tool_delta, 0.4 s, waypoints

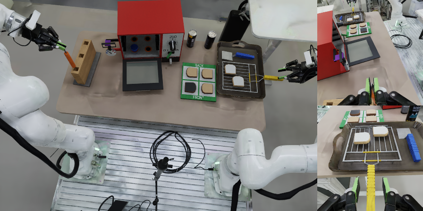R 723 1079 661, -84 53 9, 11 1 99, 46. L -436 847 656, 81 57 -14, -18 1 -98, 6. Camera 1170, 2 92 39, 100 -2 0

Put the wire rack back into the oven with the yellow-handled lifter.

R483500514500500500499 L500500500500500500494
